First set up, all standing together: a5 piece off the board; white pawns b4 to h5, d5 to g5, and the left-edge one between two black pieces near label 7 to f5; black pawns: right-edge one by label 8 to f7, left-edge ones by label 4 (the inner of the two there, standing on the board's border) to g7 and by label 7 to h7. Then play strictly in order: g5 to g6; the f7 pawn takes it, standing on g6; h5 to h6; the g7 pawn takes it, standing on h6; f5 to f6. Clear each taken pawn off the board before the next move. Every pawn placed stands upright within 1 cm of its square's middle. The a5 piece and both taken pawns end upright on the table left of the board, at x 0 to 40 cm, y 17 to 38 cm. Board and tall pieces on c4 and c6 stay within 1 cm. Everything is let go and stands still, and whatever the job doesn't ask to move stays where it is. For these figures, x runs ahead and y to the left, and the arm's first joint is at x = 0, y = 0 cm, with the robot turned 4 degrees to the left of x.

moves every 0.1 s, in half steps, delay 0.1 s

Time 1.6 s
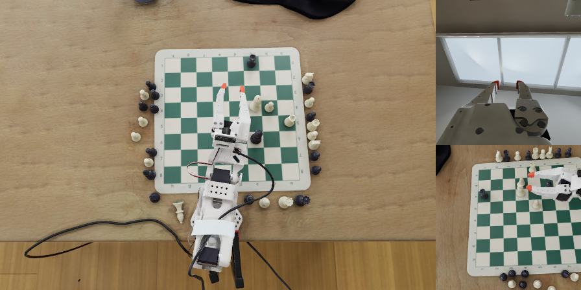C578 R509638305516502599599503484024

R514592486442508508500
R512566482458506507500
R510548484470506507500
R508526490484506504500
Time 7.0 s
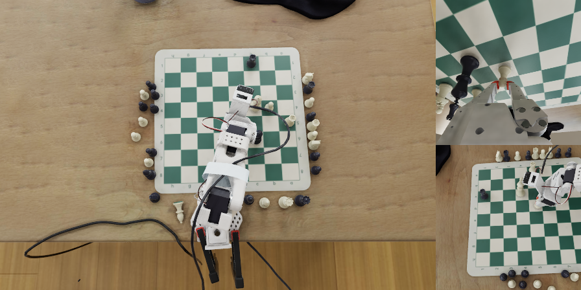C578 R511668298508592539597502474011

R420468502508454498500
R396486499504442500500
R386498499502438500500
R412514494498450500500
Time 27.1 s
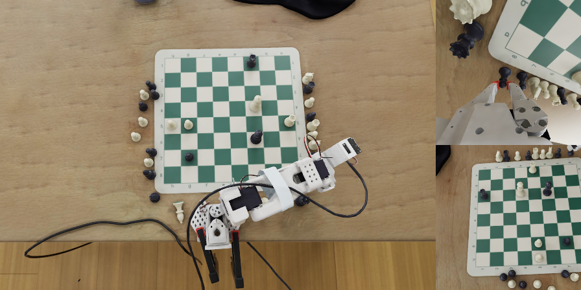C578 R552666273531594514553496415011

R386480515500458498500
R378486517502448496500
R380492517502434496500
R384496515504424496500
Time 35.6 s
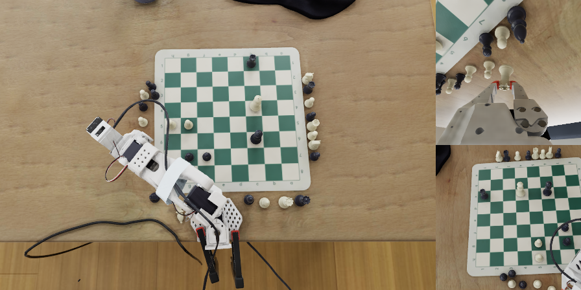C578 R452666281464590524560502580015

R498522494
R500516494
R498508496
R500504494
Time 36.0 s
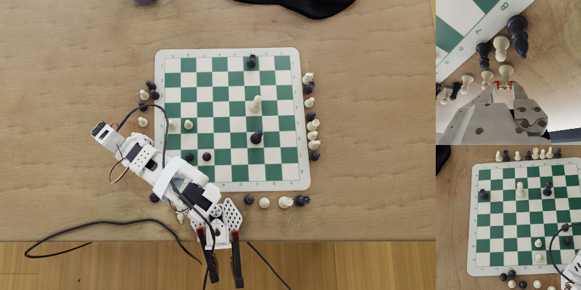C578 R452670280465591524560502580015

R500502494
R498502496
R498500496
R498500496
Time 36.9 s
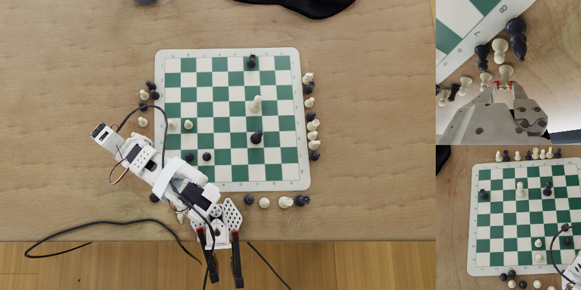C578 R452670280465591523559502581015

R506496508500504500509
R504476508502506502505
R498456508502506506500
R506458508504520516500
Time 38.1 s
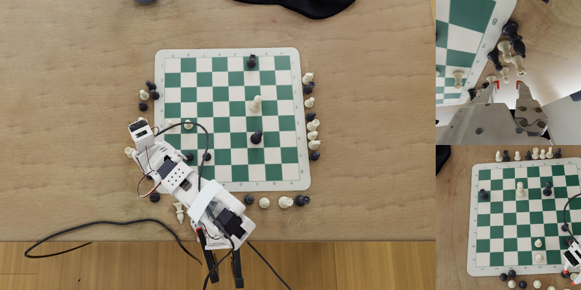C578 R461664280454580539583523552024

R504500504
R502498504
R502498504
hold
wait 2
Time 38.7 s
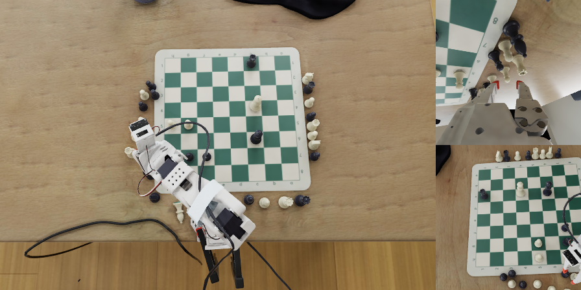C578 R461664281454580539583523551024

hold
R502506500488500486500
R504512498475500471500
R504512498465500461500
R504512498459500455500
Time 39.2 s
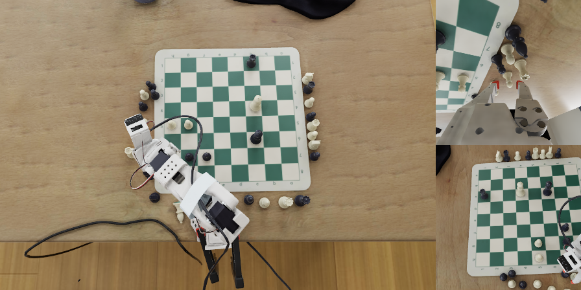C578 R462665280470592526587515547024

R502512498465500459500
R500512498471500467500
R500520498482500482500
R500528500494500494500
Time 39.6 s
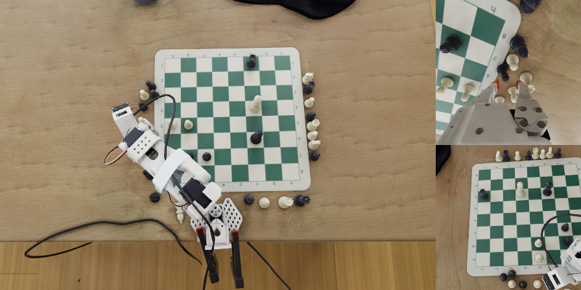C578 R463668280494600505589503545024

R502520498
R502514498
R502508498
R502504498
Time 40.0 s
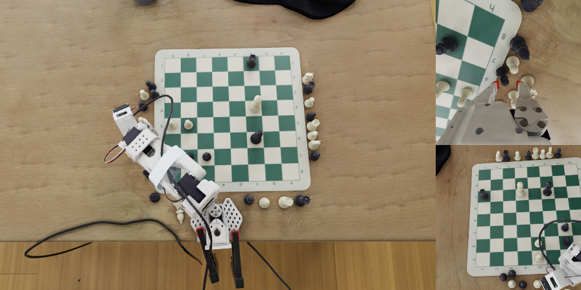C578 R462670280493600506589504545024

hold
hold
R500504498
hold
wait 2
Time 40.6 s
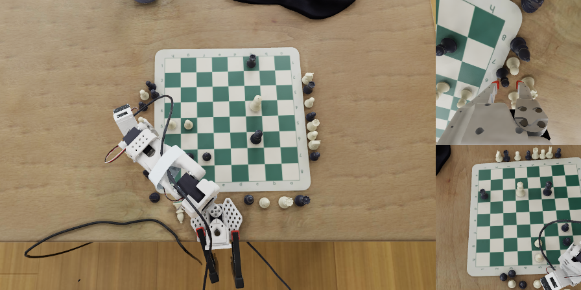C578 R462671280493600506589504545024

hold
R500500500500500500483
R500500500500500500483
R500500500500500500490
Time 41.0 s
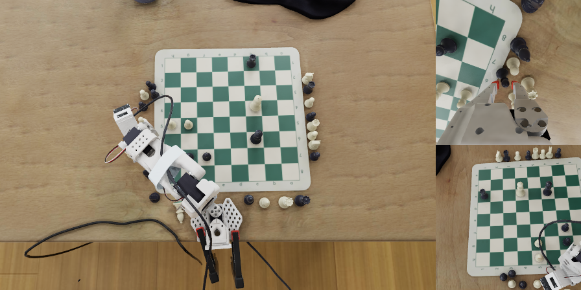C578 R462671280493600506589503545011

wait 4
R502500498500500500504
hold
R500500500500500500490
R506484498502510502490
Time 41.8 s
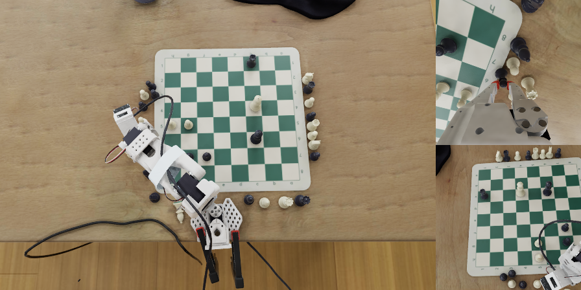C578 R462671280493600506589504545011

R512468496502520506504
R524472499508542514500
R534484499511560522500
R540494497511564522500
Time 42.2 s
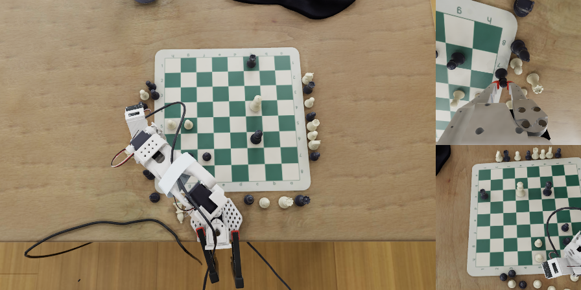C578 R468667279488599511598510516011

R540498497509564522500
R530506499508546518500
R518510500506528512500
R510512500502514504500
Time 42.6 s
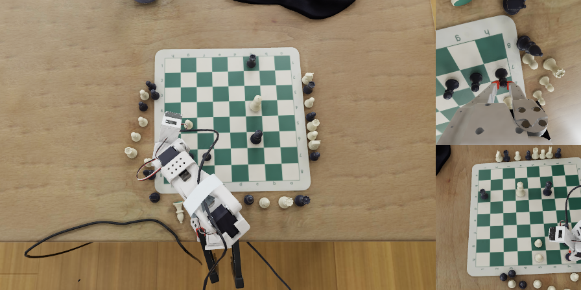C578 R474669278483597520596521482011

R504514500500504500500
R500508500
hold
hold
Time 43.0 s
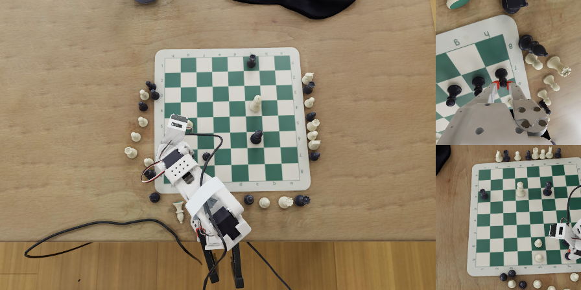C578 R475670278482596521596522480011

hold
R504498500500502500514
R506496498500502500514
R500478502502498500510
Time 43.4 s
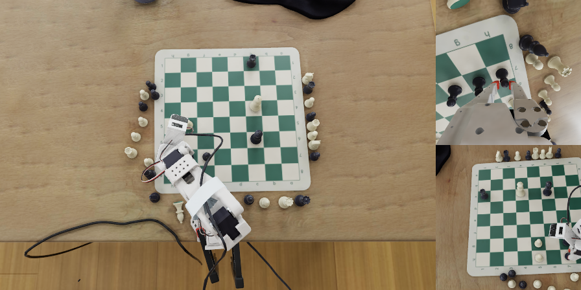C578 R475670278482596521595522480021

R494458504504492502500
R484462502504474498500
R478478495502460492500
R474490489498448488500
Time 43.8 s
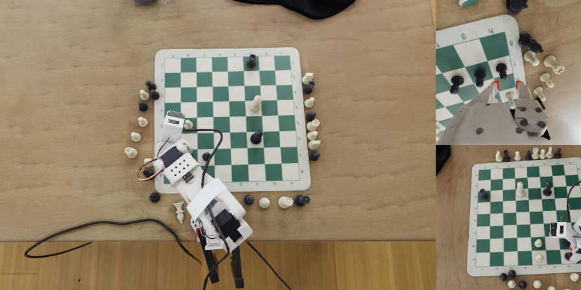C578 R474665277484597518598517493024

R468494487498440486500
R470494489498450490500
R474496491500460494500
R484496494500476498500
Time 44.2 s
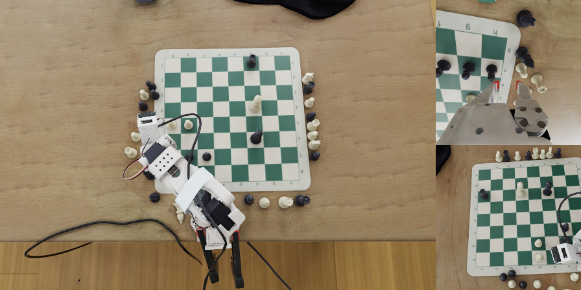C578 R469665275487599511596509528024

R492496498500492500500
R496494500
R496494500
R496494500
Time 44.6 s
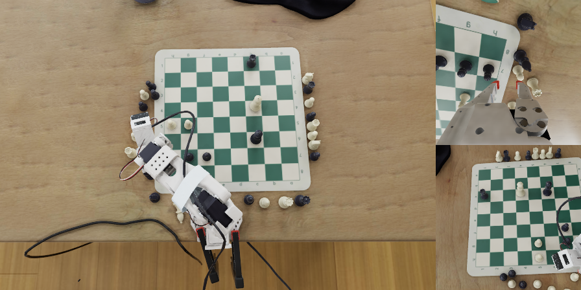C578 R469665275488599510595509529024

R496494500
R496496500
hold
hold
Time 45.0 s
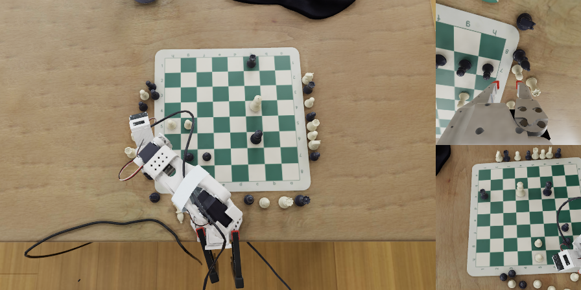C578 R468665275487599510595509531024

hold
R480500499502492502500
R462500501502484504500
R470518497500486498500
R482536496498492496500
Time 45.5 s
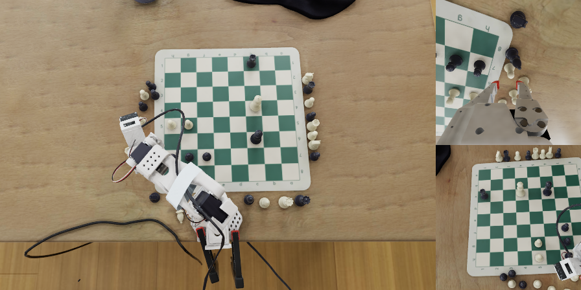C578 R463665275486598510592509538024

R492532496
R500524496
R504520496
R506516496
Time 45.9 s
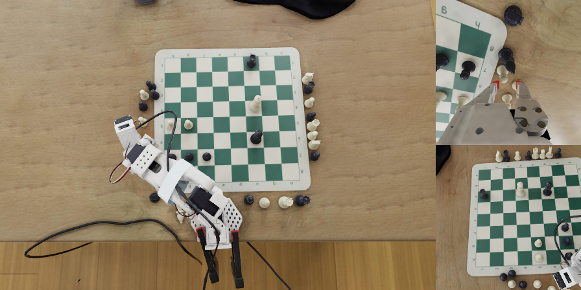C578 R461670275485598510591510540024

R504510498
R504506498
R502506498
R502506498
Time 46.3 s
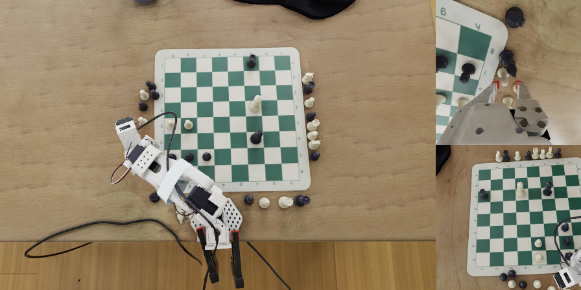C578 R461670275486598510591509540024

R504504498
hold
hold
hold
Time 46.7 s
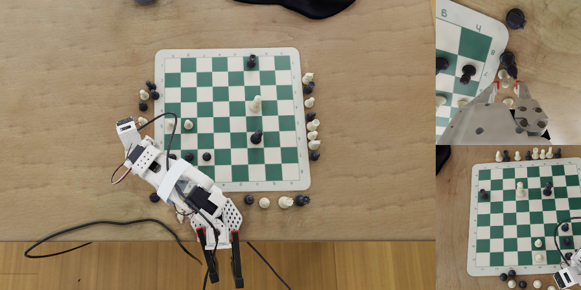C578 R462671274486599509591509540024

hold
R500500500500500500483
R500500500500500500483
R500500500500500500490
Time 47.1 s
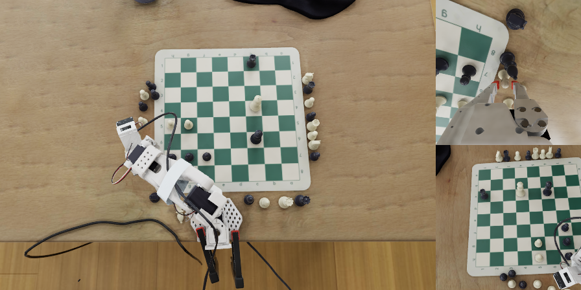C578 R462671274486599509591509540010

hold
hold
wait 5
R500478506502502502500
R500454512504506504500
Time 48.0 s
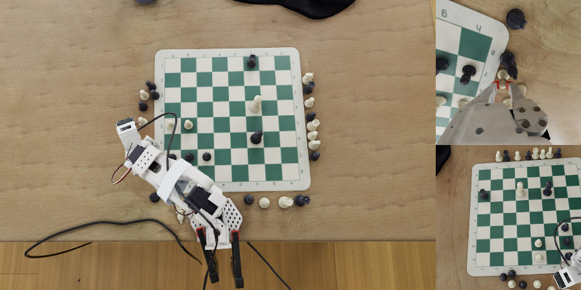C578 R462671274487599509591508540010

R519440525504520506500
R537436537504532504500
R561454554504550504500
R578470564504564504500
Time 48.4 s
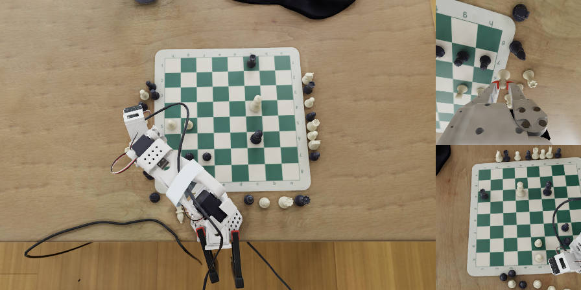C578 R469660280488598512597509520010

R590486568502572502500
R592498574502572502500
R582516564502560500500
R571532552500548500500
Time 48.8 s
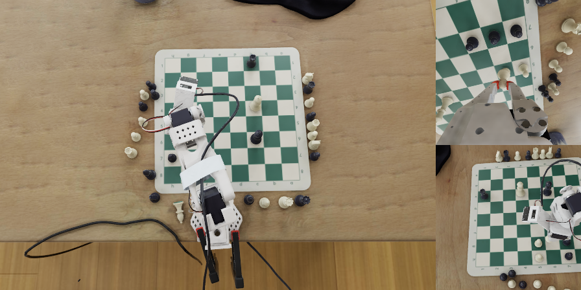C578 R487660294495598517596510473010

R543540527498528500500
R522546507496514500500
R510538498496506500500
R506526496
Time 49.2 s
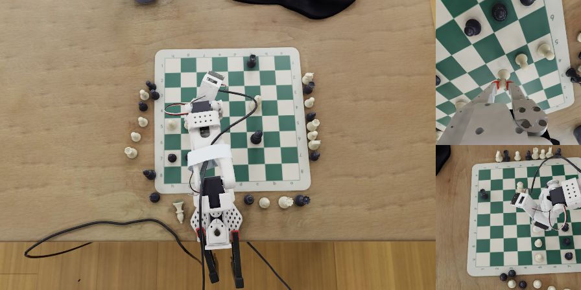C578 R493668298497598518592510461010

R504516500
R504512500
R504506498
R504502498
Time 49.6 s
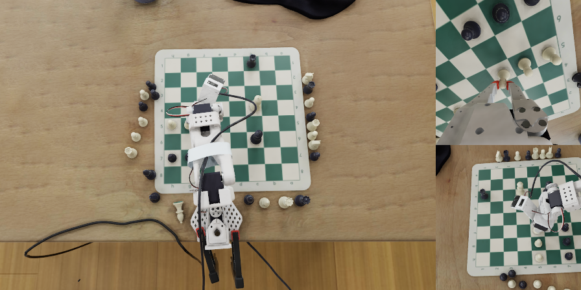C578 R493670298497598517592509461010

hold
hold
hold
hold
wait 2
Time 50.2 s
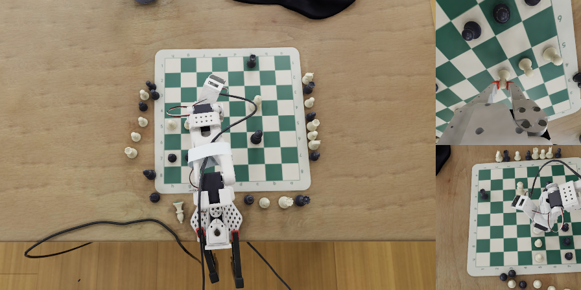C578 R493670298497598518591509461010

R504496500500502500514
R504494500500502500514
R500478504504500500510
R498462506506498500500
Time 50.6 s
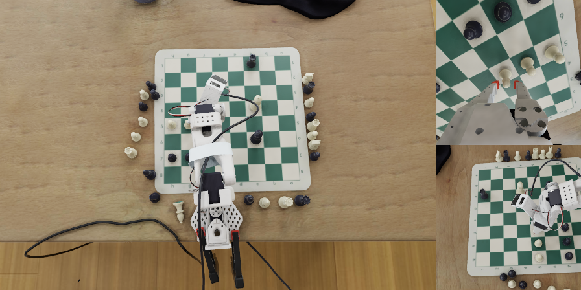C578 R494670297498599516591508459023

R494466506516482498500
R488476506526468497500
R482484500532458495500
R480486499536450493500
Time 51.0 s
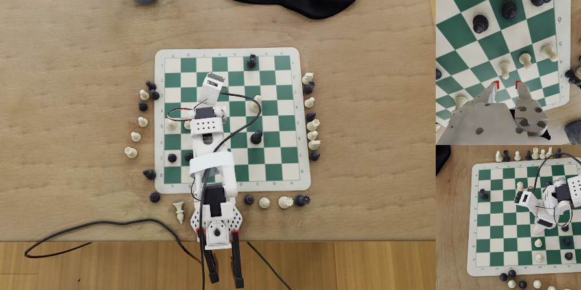C578 R493665298496595530597511478023

R476488497536448491500
R476492497536450489500
R476494497530458491500
R478494495524468493500
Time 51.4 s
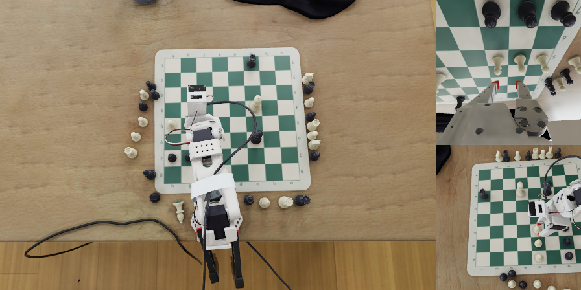C578 R490664297489587549599505513023

R486494498514482496500
R492494500504494500500
R492494502
R494496502
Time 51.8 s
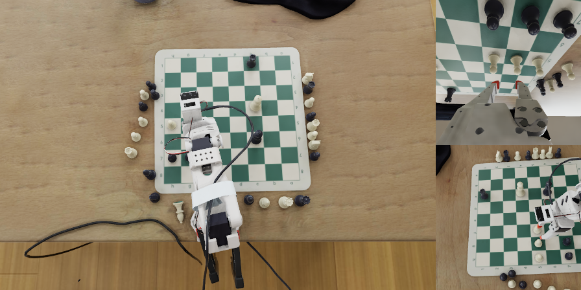C578 R489664297487584552598502520023

R494496502
R494494502
R496496502
R496498502
hold
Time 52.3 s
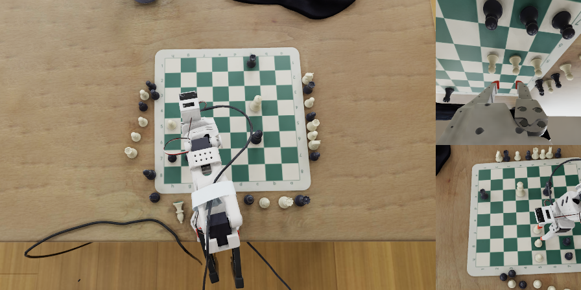C578 R488664296487584552598502521023

hold
hold
R486502502490492498500
R472506503480486493500
R476518505480488493500
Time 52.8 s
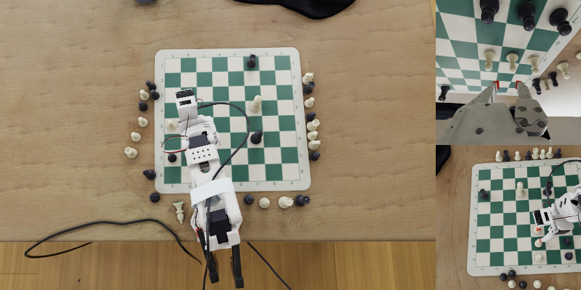C578 R485664297485587547597502526023

R486530506486494496500
R496530500490498496500
R500526494494498498500
R500518496
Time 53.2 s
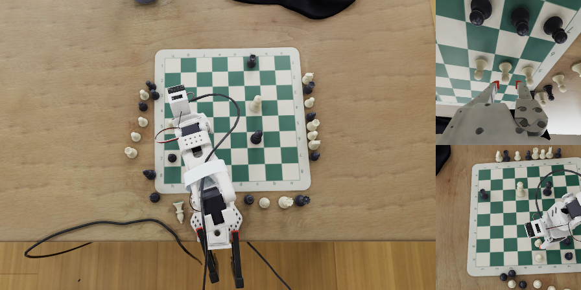C578 R483668298486590541596502529023

R502514496
R500510496
R500506496
R500504498
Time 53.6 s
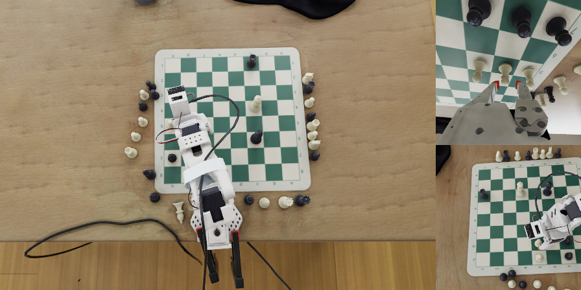C578 R483670298486590541596502529023

R500504498
R500504496
R500504498
hold
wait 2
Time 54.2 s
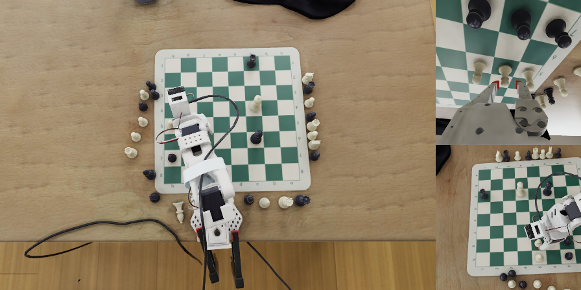C578 R483670298486591540596502529023

hold
R500500500500500500484
R500500500500500500484
R500500500500500500490
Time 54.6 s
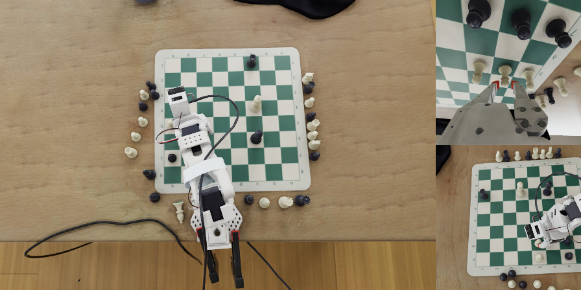C578 R483670298486591540596502529010

hold
hold
hold
R502484488500500500504
R503470476500498500500
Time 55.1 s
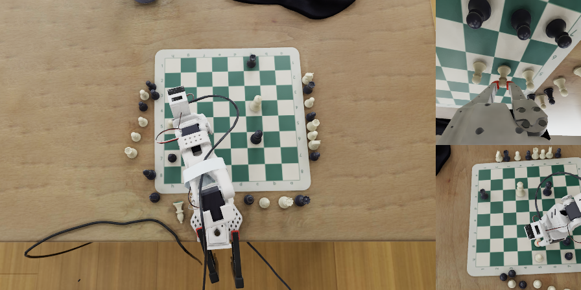C578 R484670297486591539596502529010

R501478462502494500500
R501494450502490500500
R499506466502492502500
R498512490506498502500
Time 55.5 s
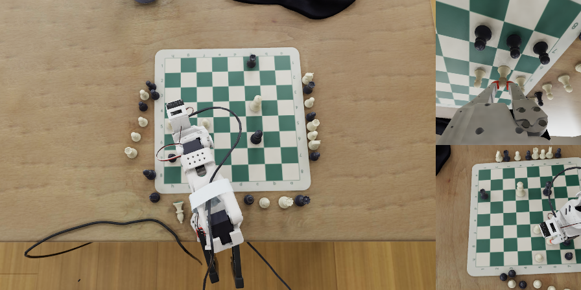C578 R484668288485591538594502534010

R500514496502500500500
R500514496498500500500
R500508498
R502504496
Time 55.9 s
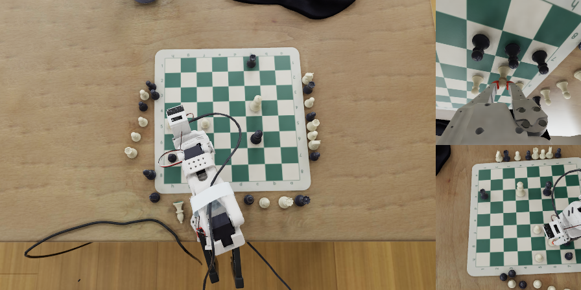C578 R484670288484591539594502535010

hold
hold
R504498502500504500514
R508496504500506500514
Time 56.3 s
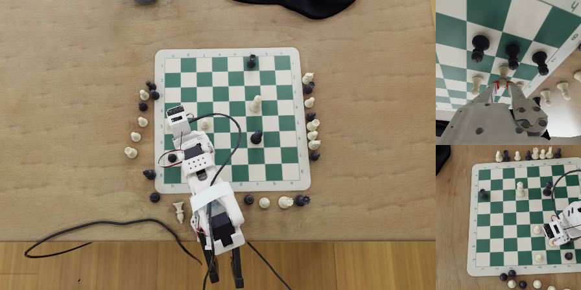C578 R484670288484591539594502535013

R508476506504506502510
R502458508508504504500
R498462508520500509500
R496472500528498511500
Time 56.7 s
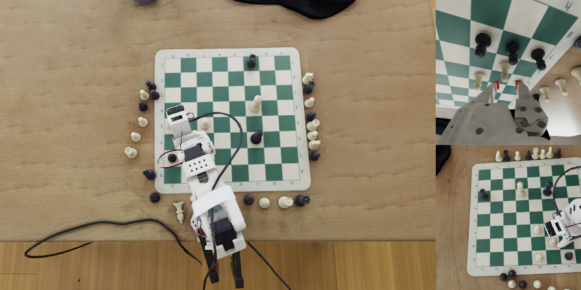C578 R484665288482588544594502535023

R498486498516500506500
R500496500
hold
hold
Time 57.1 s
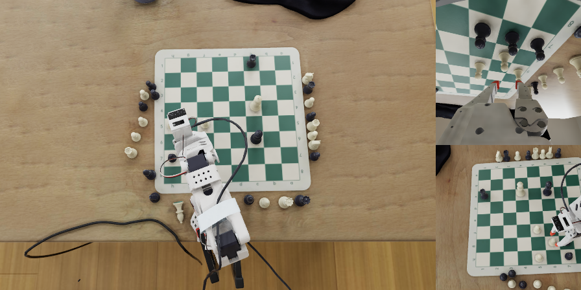C578 R484664288480584550594502535023

R502508504490504498500
R504518508478508493500
R506526504480506493500
R504526500490502496500
R504520498
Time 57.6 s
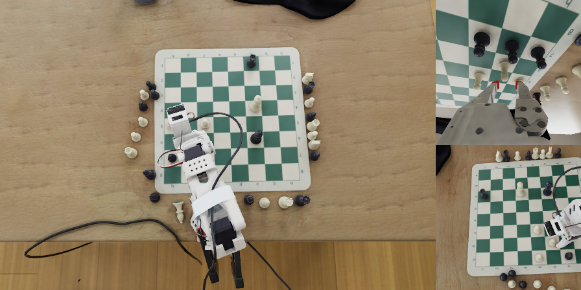C578 R484668288484590540594502533023

R504514498
R502508498
hold
hold
